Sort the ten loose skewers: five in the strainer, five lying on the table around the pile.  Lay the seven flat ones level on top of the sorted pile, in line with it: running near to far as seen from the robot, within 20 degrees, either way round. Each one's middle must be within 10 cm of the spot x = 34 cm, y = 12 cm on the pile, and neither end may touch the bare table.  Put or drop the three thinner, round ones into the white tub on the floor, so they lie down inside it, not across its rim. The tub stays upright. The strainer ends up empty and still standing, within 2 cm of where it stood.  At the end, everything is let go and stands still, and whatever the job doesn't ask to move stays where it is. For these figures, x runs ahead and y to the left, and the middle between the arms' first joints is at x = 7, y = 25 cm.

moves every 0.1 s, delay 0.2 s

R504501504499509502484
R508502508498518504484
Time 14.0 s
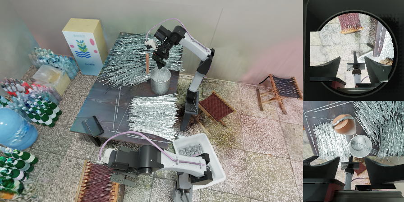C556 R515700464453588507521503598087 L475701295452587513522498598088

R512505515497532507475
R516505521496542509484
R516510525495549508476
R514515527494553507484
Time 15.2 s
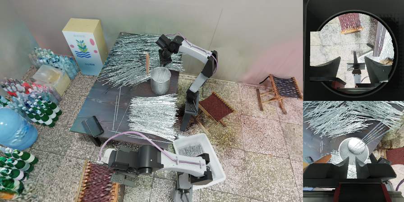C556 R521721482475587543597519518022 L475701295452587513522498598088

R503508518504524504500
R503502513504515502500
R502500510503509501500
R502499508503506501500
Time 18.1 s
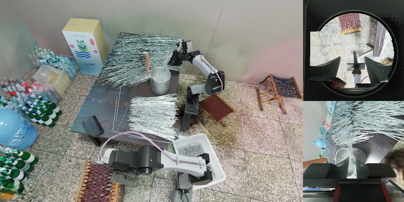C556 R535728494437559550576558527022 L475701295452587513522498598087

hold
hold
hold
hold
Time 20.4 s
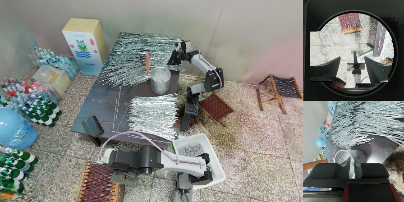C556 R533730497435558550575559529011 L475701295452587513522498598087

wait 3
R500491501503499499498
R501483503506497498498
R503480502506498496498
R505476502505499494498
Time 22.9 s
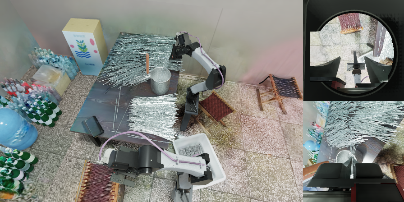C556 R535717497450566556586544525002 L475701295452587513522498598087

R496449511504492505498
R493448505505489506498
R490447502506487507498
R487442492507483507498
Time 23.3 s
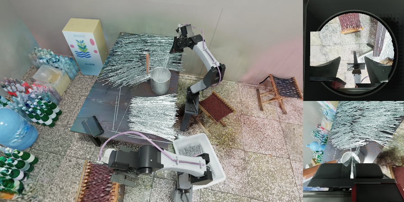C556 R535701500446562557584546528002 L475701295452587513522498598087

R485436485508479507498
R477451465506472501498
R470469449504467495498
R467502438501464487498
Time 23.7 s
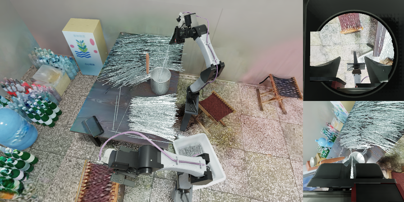C556 R532680497435554553576549543002 L475701295452587513522498598087

R469524439499466482498
R477540440499468477498
R481544443502471475498
R484548445504471473498
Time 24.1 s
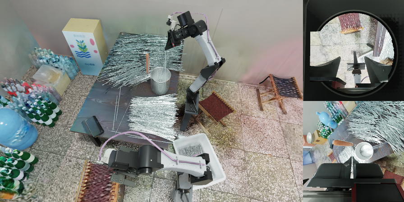C556 R522679473427564522558542570002 L475701295452587513522498598087

R486554447505472471498
R481563453504475469498
R477567457505477468498
R472572465503482468498
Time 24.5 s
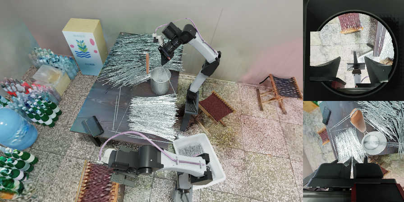C556 R517691450442581498537528589002 L475701295452587513522498598087

R469575470501485468498
R467577478497490470498
R466578480493493471498
R466578483488495474498
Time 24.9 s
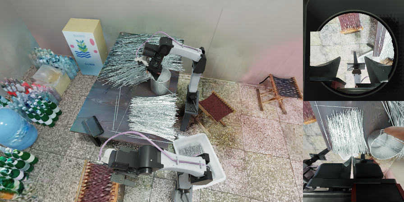C556 R506712436473596490522516596002 L475701295452587513522498598087

R464576483484496478498
R465573485480498482498
R467572487477499484498
R474571492476502487498
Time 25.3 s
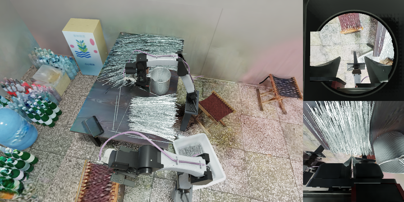C556 R495739432504598481524518596002 L475701295452587513522498598087

R478570496477503490498
R487555496481503494498
R492542495485502497498
R497523495490501499498
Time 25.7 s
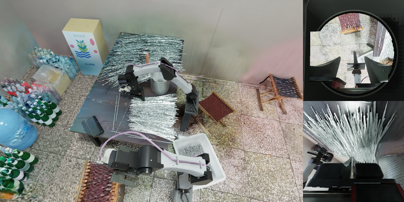C556 R486762430518591463530531590002 L475701295452587513522498598087

R502513496492500498498
R505511497494500497498
R505511499495500497498
R505512499495500496498
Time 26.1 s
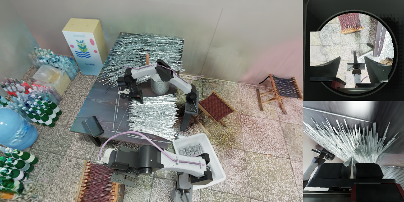C556 R484768429516589457530537588002 L475701295452587513522498598087

R505512499495500496498
R505510500496500497498
R504505500
R503501500
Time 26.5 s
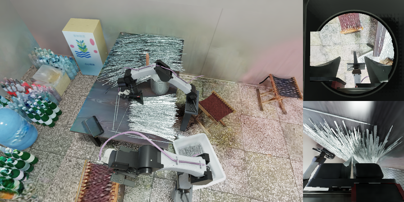C556 R484770429518587454531539587002 L475701295452587513522498598087

hold
hold
hold
hold
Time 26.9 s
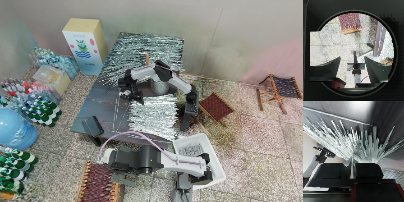C556 R485771429519586453531540586002 L475701295452587513522498598087

hold
hold
R500499500501500500514
R500499500501500500513
R499499500501500500509
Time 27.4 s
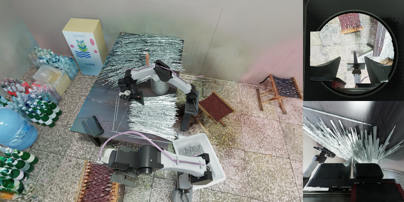C556 R485771429519586453531540586004 L475701295452587513522498598087

R500498500
R503483501504499502500
R507467502506498504500
R520447506515495512500
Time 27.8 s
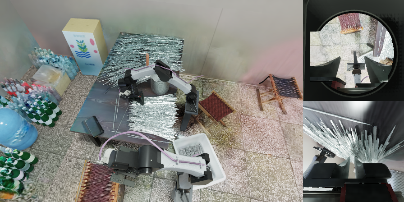C556 R485771429519586453531540586014 L475701295452587513522498598087

R531430509522492520500
R538424514527493528500
R541430516528495531500
R547440522525501530500
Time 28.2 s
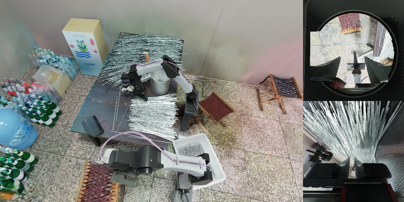C556 R493757431511593465523532592014 L475701295452587513522498598087

R548447526523505530500
R548452532519512532505
R547454536516517535505
R542463544511526534505
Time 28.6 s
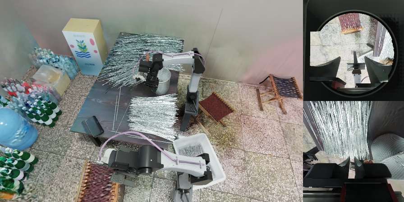C556 R508736436475596486513517598015 L475701295452587513522498598087

R537471552506534532500
R529483557499540526500
R524491556494542522500
R520496556488542520500
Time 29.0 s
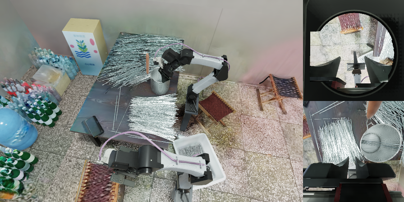C556 R522723450437578509534516593020 L475701295452587513522498598087

R519499554484540520500
R520501554481538521500
R520502553480536522500
R512506545483526519500
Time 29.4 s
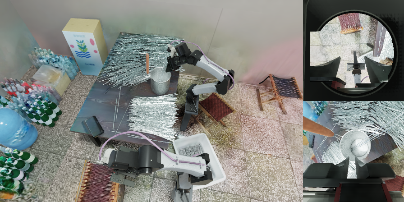C556 R530722474434564539570534562021 L475701295452587513522498598087

R504509537487517516500
R496511523491507510500
R493512513493502506500
R492506506497500504500
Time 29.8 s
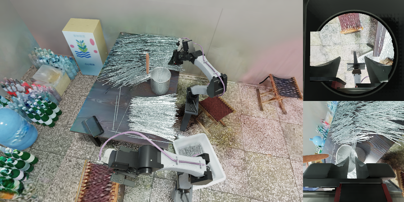C556 R536724492437558552577554532021 L475701295452587513522498598087

R494503505498500503500
R496502502
R498501501
hold
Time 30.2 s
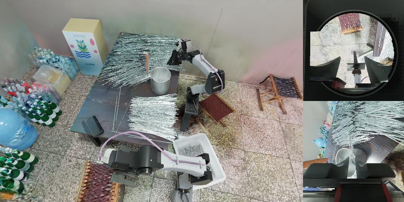C556 R534727495436558550576558530021 L475701295452587513522498598087

hold
hold
R497503506
R495507511
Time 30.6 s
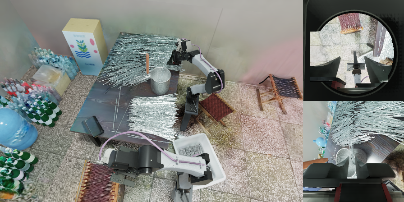C556 R533727495436558550576558529021 L475701295452587513522498598087

R496509510
R498508507
R499503504
hold
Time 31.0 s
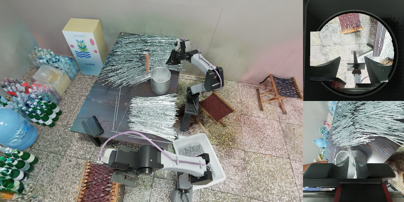C556 R532729498435558550575559529021 L475701295452587513522498598087

hold
hold
hold
R500500500500500500490
R500500500500500500490
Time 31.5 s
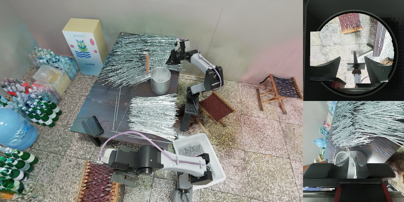C556 R532730499435558549575559529021 L475701295452587513522498598087

R500500500500500500494
hold
hold
hold
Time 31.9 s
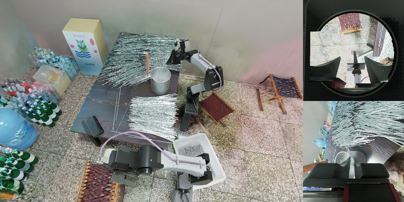C556 R532730499435558549575559529011 L475701295452587513522498598087

R500500500500500500489
R500500500500500500489
hold
hold
hold
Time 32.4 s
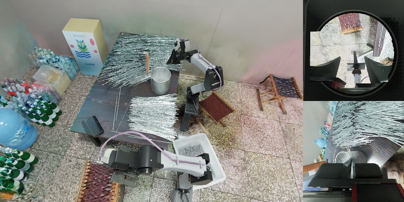C556 R532729499435558549575560529002 L475701295452587513522498598087

hold
R501498500501500499499
R501495501502499498499
R504486501503499496499
R507477501505498494499
R505465501505503488499
R501455501506508484499
R498462505507508489499
R501475509507507495499
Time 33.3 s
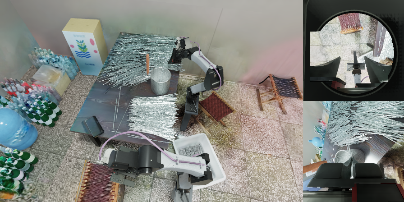C556 R534725497442565548581552527002 L475701295452587513522498598087

R504488508504506497499
R502490505503504499499
R500487504504502500499
R499486503504502501499
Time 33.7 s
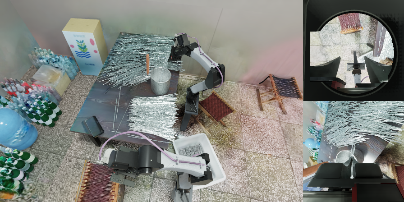C556 R534721497449568552586545525002 L475701295452587513522498598087

R499488502503501501499
R499492501
R499496500
R499498499
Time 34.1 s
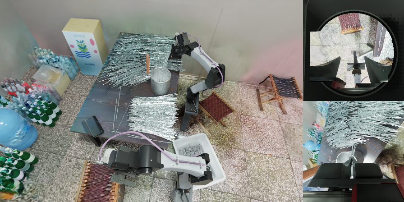C556 R534718498450566555586545525002 L475701295452587513522498598087

hold
hold
hold
hold
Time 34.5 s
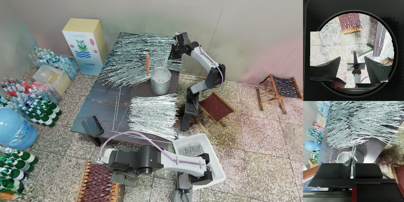C556 R534718498450566556586545525002 L475701295452587513522498598087

R502484503501501499499
R504468506
R504453504505503498499
R504450498506505496499
R507450492508507495499
R507450489510508496499
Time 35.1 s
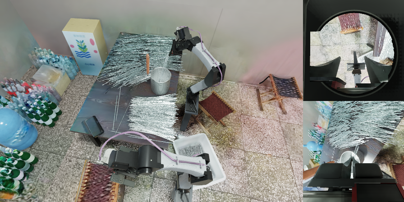C556 R535706497451566557587543524002 L475701295452587513522498598087

R510445484514507498499
R511439481517507500499
R504439472520498503499
R498442465520491505499
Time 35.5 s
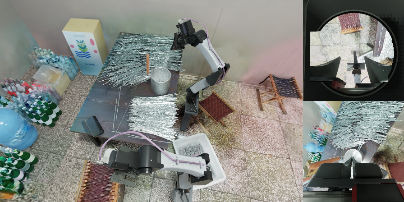C556 R535687489453560565588538528002 L475701295452587513522498598087

R490468451513479501499
R484490442508471498499
R483515437502465492499
R485528435499463488499
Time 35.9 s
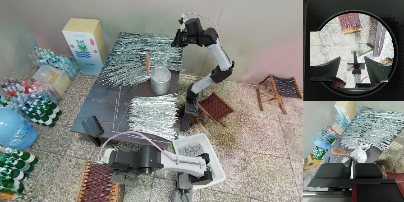C556 R532669472435544562576536554002 L475701295452587513522498598087

R491539433498462482499
R494546428498460479499
R499548427499459478499
R503550426500459477499
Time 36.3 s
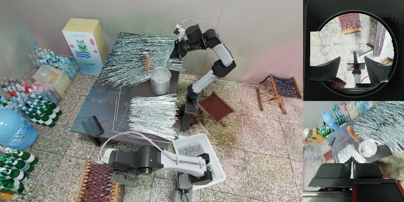C556 R529675448420552529549530582002 L475701295452587513522498598087

R508552426503460475499
R512554425505460474499
R516553426508461474499
R519553428510462475499
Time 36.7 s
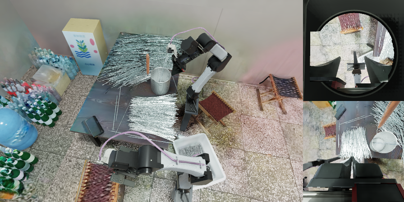C556 R531687424428569493512523597002 L475701295452587513522498598087

R522554430512464477499
R526554433513465478499
R528555435514467480499
R529556437514468482499
